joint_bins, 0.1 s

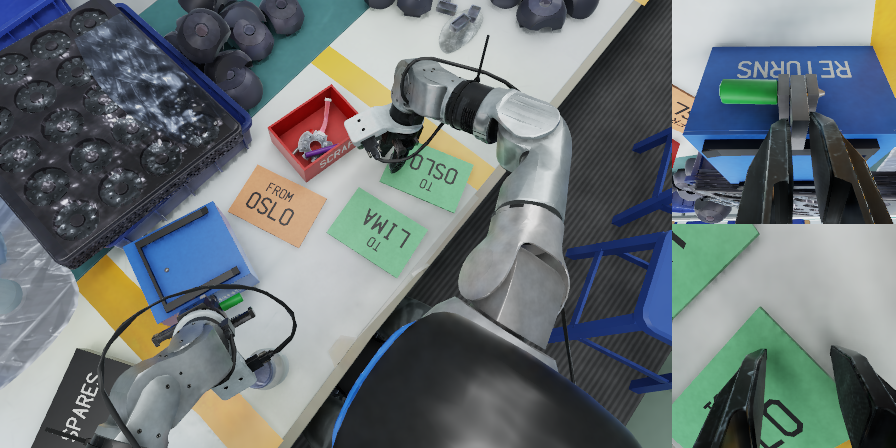R joints -33 -75 43 23 23 24 72, 218 -315 16, -4 29 -95, 78 -58 -22, 34. L joints -96 60 -89 -20 39 -34 -54, 283 56 98, 40 -18 -90, 42 91 0, 8. Camera 102 10 690, 18 -25 -95, -82 -57 0

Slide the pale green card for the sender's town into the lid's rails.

129 127 127 126 129 129 128 105 128 128 128 128 128 128 128 0
